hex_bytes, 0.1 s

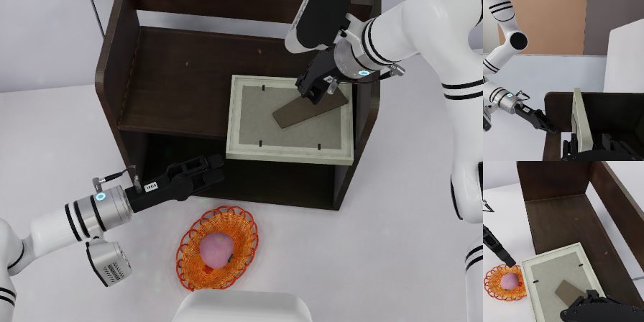R 93 755 492, -36 89 30, 40 -14 91, 0. L -40 823 381, 92 0 39, 0 100 0, 44. Camera 1094, 0 90 43, 100 0 0

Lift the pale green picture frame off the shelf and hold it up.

7F97F37EB825808825FFF80080080080080080046C
